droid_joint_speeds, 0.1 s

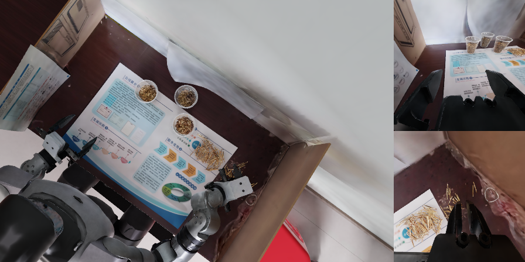R joints -20 -32 -13 0 85 58 -63, 303 -286 35, 51 -27 -82, -53 -85 -5, 9. L joints 52 14 -8 -41 -4 -3 -5, 165 142 76, 94 -14 -30, -15 -99 -1, 81. Camera 288 -172 1187, 5 5 -100, 61 -80 -1

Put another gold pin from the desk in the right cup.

[0.07, -0.04, 0.00, 0.05, -0.13, -0.08, 0.23, 0.87, 0.00, 0.00, 0.00, 0.00, 0.00, 0.00, 0.00, 0.00]
